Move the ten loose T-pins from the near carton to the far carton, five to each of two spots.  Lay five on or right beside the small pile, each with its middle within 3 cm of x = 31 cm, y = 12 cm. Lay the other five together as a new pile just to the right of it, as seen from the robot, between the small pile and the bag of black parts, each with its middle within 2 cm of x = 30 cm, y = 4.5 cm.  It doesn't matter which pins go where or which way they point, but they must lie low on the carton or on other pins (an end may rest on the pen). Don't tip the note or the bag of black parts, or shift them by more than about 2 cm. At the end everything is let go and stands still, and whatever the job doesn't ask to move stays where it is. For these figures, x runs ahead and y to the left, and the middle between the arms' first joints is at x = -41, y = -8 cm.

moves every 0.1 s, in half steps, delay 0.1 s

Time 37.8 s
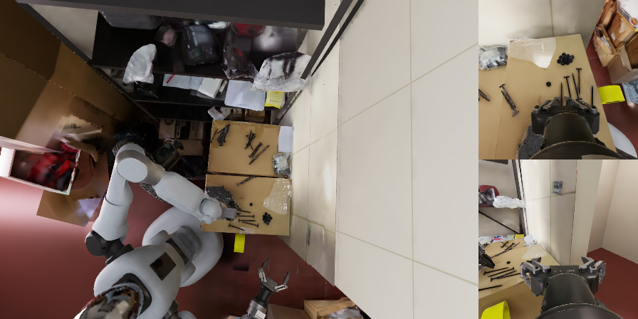C583 R550811170552530580584498446102e442814056 L506835223547588493484500401013e411717274

Le505488491
hold
hold
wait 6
L500506500
L498512500500502500500
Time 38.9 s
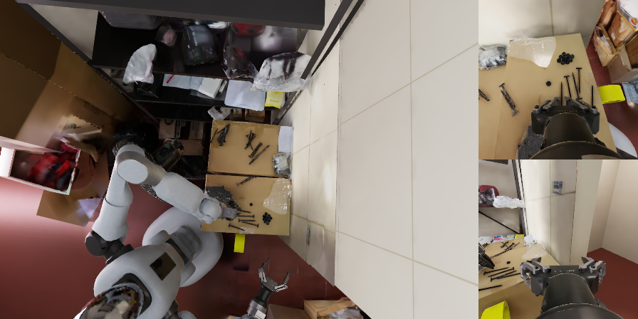C583 R550811170552530580584498446102e442814056 L506836223546588493484500401013e411716273

L498516500
L498518502e513494490
L500516502e514494488
L501508504
L502506502
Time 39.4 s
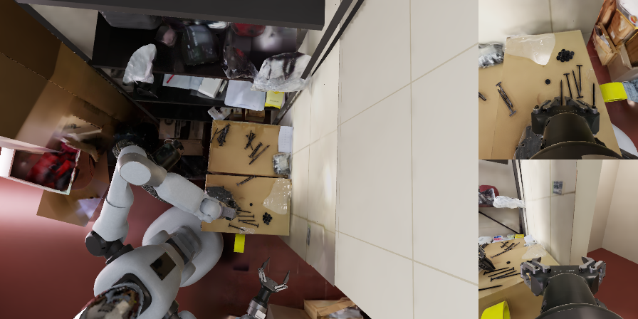C583 R550811170552530580584498446102e442814056 L505839223546588492483500401013e413716272

L500508500
L500510500
L500510500
L500510502
L500510502
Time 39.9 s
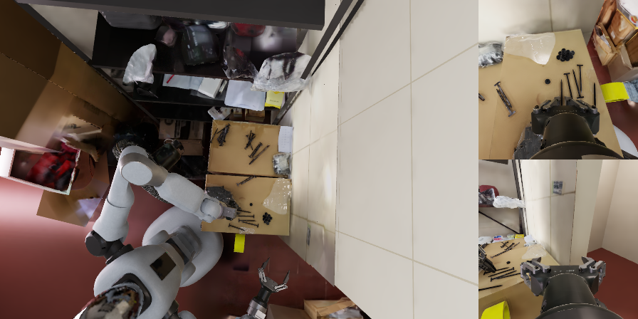C583 R550811170552530580584498446102e442814056 L506841223547588492483500401013e414716272

L500500500
L500500500
hold
hold
L500500500500500498487
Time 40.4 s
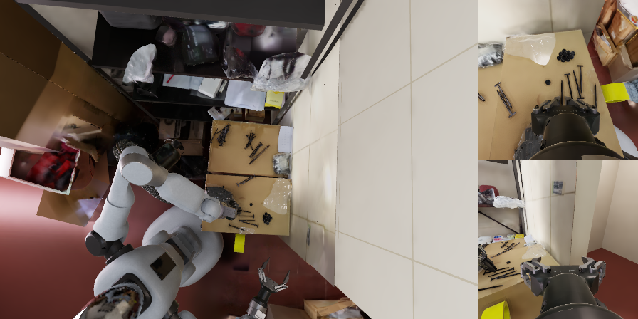C583 R550811170552530580584498446102e442814056 L506841223547588492483500401013e414716272

L500500500500500498487
L498500500500500500494
hold
L500476500
L500452500
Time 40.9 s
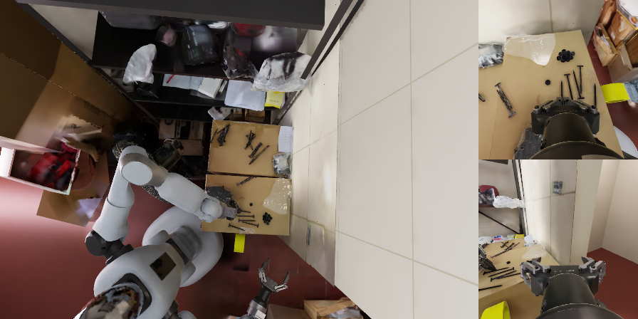C583 R550811170552530580584498446102e442814056 L506840223546588492483500401003e414716272

L506458499
L504484497
hold
hold
hold
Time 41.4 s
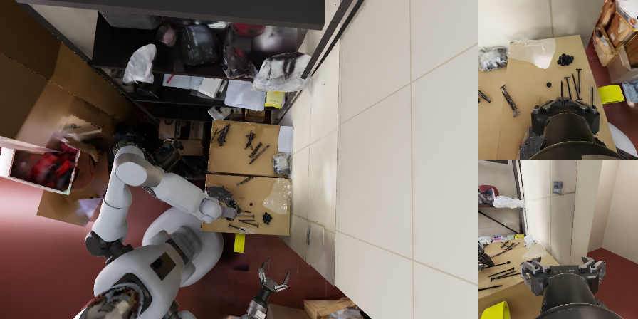C583 R550811170552530580584498446102e442814056 L506835223547588492483500401003e411713271

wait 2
L504486516500490500498
L509474533500480500498
L518472554502472498498
L520478568502468498498
L516484552500476500498e497484490
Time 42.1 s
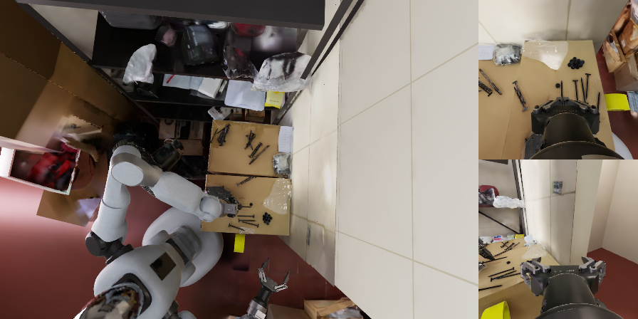C583 R550811170552530580584498446102e442814056 L508831230547588499499500400003e409711271

L516492556500474500498e501488492
L520498568502470500498
L514502559502476500498
L514504557502474500498
L514506567500468502498
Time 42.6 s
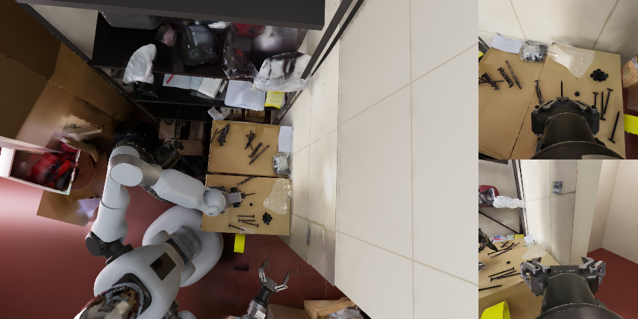C583 R550811170552530580584498446102e442814056 L512829244546588510522500403003e409710271

L512504557500476502498e501530520
L514504559502476500498e499540524
L517506562500470500498
L517504550500476500498
L518504556502474498498e505540518
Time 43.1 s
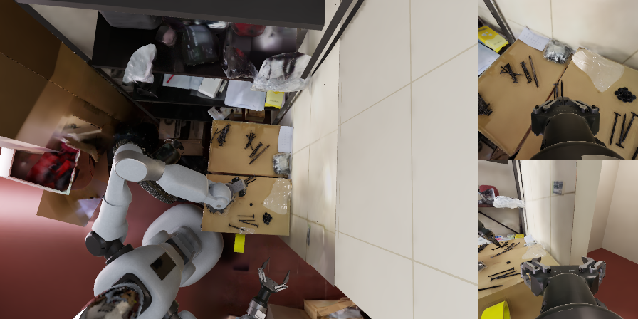C583 R550811170552530580584498446102e442814056 L514830259541588521546500411003e410716274

L517508564500468500498e505554523
L513508551498474500498
L518502554500476498498
L517506564502470500498e514546512
L514506555502474500498e508556517
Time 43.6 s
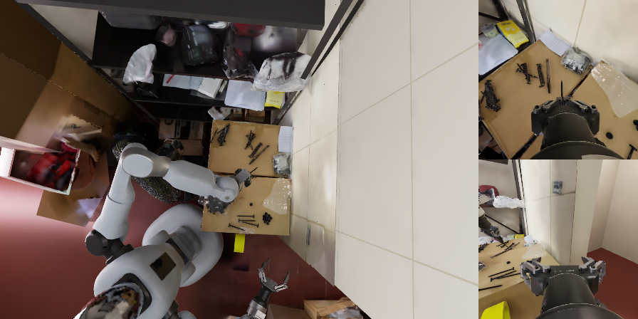C583 R550811170552530580584498446102e442814056 L518831274535588531566500424003e412724277

L516508552498474500498
L517508566500468500498
L516506556502474500498e515546506
L514510555500474500498e513558508
L515516563498468500498
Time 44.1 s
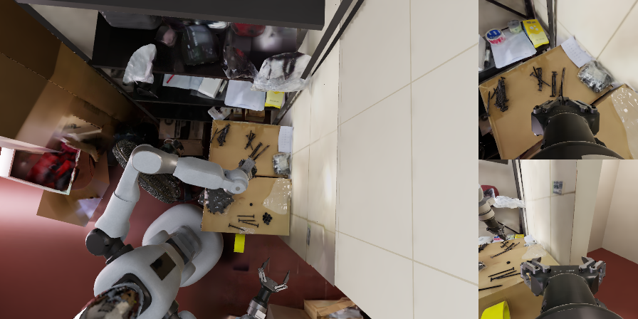C583 R550811170552530580584498446102e442814056 L521833288527588539582501442003e417735278

L514510555500474500498
L513516551500474500498e523550495
L512528553500470500498e527564494
L508532545500474500498
L506528527500480500498
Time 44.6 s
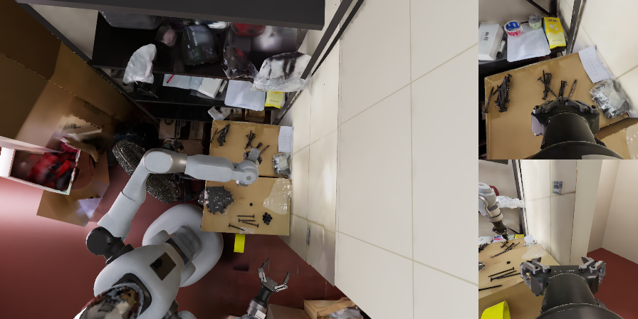C583 R550811170552530580584498446102e442814056 L524838301516588544593501464003e423747277

L504530514500482500498e517550492
L499534506500484500498e513556494
L498530500498488500498
L500520502500494500498
L500516500
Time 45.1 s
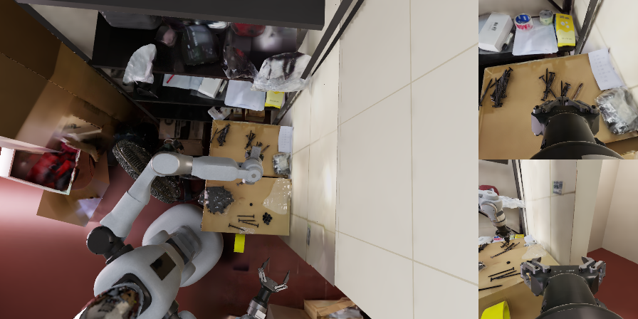C583 R550811170552530580584498446102e442814056 L524845304511588545597501476003e426756275

L500518500
L500518500e500526498
L498520500e500526498
L498516498
L498506502500500500514
